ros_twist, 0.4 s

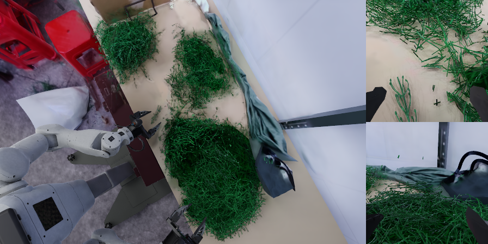R 461 -296 259, 93 27 -25, 28 -96 -1, 82. L 486 154 79, 81 13 -57, 22 -97 10, 82. Camera 565 -10 1029, 4 7 -100, 86 -51 0

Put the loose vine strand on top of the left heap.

right_twist: {linear: {x: 0.000, y: 0.000, z: 0.000}, angular: {x: 0.00, y: 0.00, z: 0.00}}
right_gripper: {position: 0.082}
left_twist: {linear: {x: -0.046, y: 0.007, z: -0.059}, angular: {x: 0.13, y: 0.22, z: 0.11}}
left_gripper: {position: 0.082}
